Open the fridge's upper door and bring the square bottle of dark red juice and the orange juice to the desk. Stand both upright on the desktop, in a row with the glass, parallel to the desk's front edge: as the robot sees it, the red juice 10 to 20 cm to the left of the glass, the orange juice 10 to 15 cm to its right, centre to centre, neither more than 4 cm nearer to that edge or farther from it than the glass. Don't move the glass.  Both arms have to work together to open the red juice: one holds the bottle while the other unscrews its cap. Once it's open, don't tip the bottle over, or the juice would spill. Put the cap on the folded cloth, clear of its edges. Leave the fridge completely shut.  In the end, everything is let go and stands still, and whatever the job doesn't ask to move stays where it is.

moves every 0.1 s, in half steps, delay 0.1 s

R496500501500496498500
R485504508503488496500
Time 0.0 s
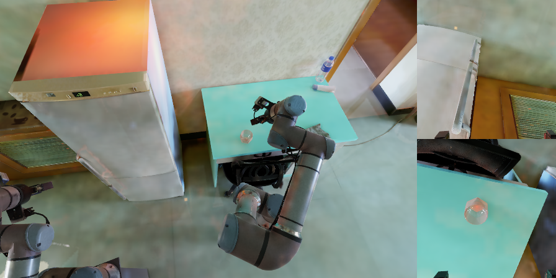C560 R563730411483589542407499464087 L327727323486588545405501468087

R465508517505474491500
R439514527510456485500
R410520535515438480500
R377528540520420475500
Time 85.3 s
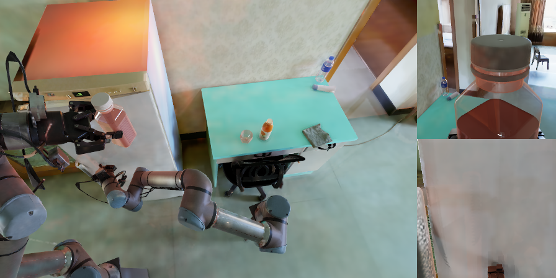C560 R350792377443541572578500562000 L443620332584540537540500408068

R510484503
R523470483
R541446456
R557422432
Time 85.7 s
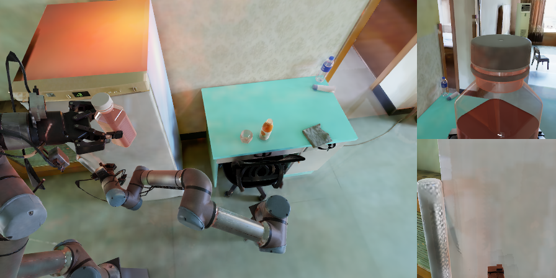C560 R352790377444542572579500562000 L443620332584540537540500408068

R580406427496502497540
R600394428495502495540
R622388442487504492540
R601412461489504492540
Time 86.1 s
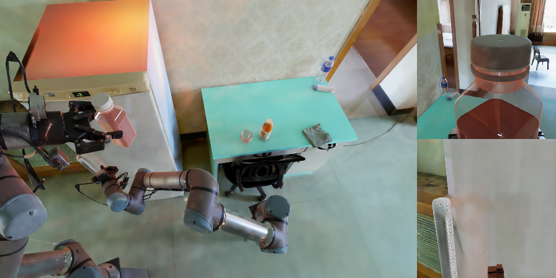C560 R361780368445543571579500561011 L443620332584540537540500408068

R614410471485504490540
R623408476484504487535
R637398476480504487522
R651390478478504485522
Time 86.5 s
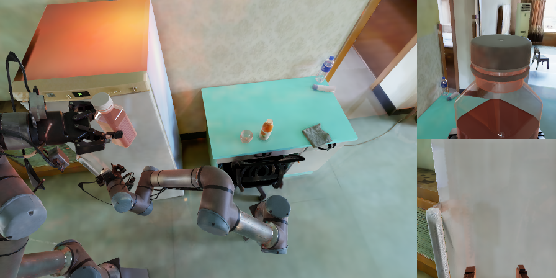C560 R375769364448550569580500560046 L443620332584540537540500408068

R619414486482504487516
R623412486482504487505
R628408485482504487500
R640398483480504485500
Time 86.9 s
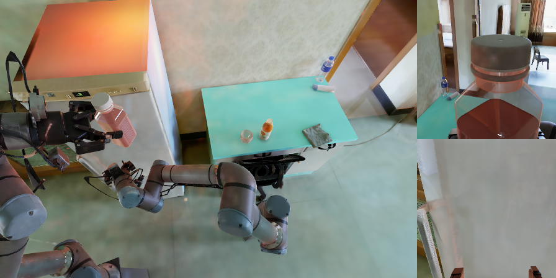C560 R388759362452558566581500559062 L443620332584540537540500408068

R613418487484504487500
R619414486482504487500
R626410485482504487500
R640400481478506485500
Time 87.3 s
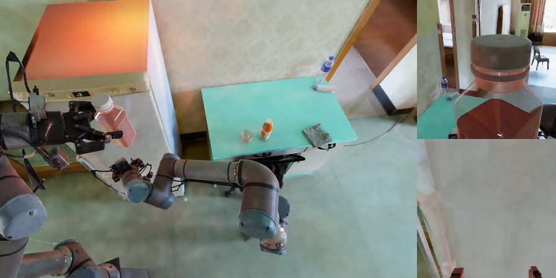C560 R404747360457566561582500558062 L443620332584540537540500408068

R651392478478506485500
R620416484482504487500
R624412482482504487500
R628410483482504487500
